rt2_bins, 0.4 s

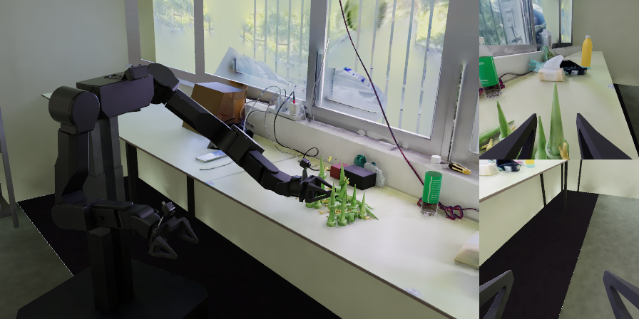R 560 -229 47, 94 0 -34, 0 -100 -2, 99. L 828 217 121, 100 0 7, 0 -100 -1, 43. Base. Camera 1425 -1320 829, -49 80 -34, 85 53 0

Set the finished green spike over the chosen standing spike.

0 128 128 128 128 128 128 2 126 128 126 128 129 132 142 128 128 128
